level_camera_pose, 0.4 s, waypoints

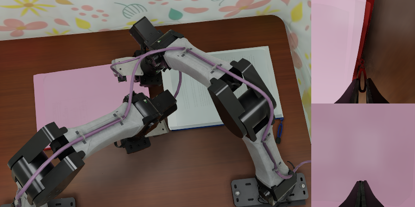R -54 997 336, -42 91 -8, -17 1 98, 0. L -76 986 159, -21 98 -6, 35 2 -94, 8. Camera 1018, 0 97 25, 100 0 0
R486749334458591492483501598000 L481747290479598494535502406008

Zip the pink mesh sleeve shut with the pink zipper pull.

R487751334460591491483502598000 L492745292485599495535500406000
